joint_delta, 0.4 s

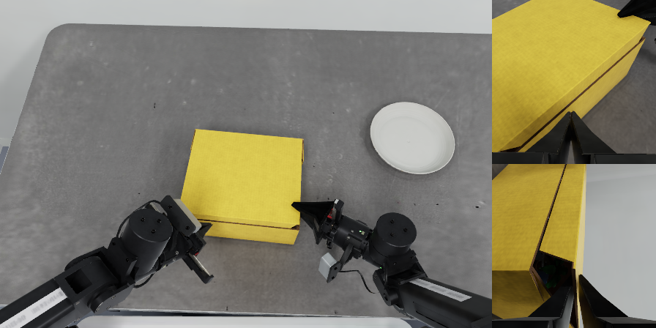R joints 19 76 10 56 -38 -92, 269 -105 123, 54 82 -16, 17 7 98, 4. L joints -45 59 37 -16 1 4, 222 68 138, 52 -57 -64, -75 -66 -3, 0. Camera -1 -2 848, 45 0 -89, 0 -100 0

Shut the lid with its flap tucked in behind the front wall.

R494482511474491523496 L496495506465519499500
